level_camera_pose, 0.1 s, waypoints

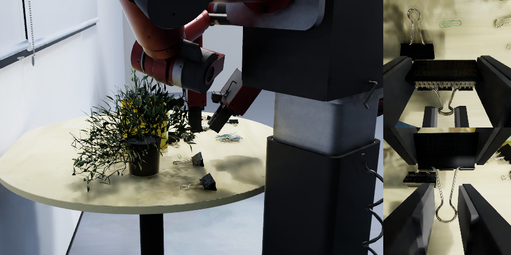R 60 324 1154, -57 82 -4, -8 -1 100, 20. L 7 320 1149, 1 100 1, -9 -1 100, 51. Camera 411, 0 28 96, 100 0 0
R515581538443582496492499600020 L502580537501600501491499600051

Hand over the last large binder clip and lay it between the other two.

R515581538443582496491500600033 L502580537502600502492498600037
